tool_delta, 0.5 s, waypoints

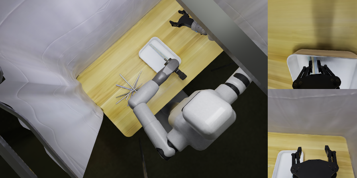R 249 1125 470, -61 58 54, 65 -2 76, 72. L 281 1436 243, 18 97 18, -66 26 -70, 16. Camera 1457, 0 100 4, 100 0 0

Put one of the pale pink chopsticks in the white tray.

R500500500500500500500 L501495449500501504501
